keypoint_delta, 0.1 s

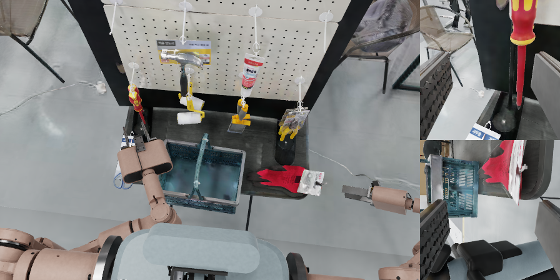R 490 1276 357, -83 45 33, 46 89 -3, 60. L -233 1129 524, -34 26 90, 94 6 34, 53. Camera 1422, 1 92 40, 100 -1 0

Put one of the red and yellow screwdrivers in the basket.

R500500500498496500502504500 L514485502518447510502453511
